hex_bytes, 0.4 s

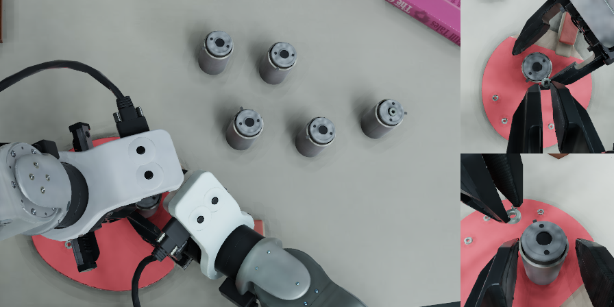R 30 688 137, -73 41 55, 61 1 79, 45. L 14 639 120, 47 87 15, 31 0 -95, 7. Camera 733, 16 96 25, 99 -16 0

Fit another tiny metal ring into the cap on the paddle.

8018067FE7F780580370082C7F2860800800800F70
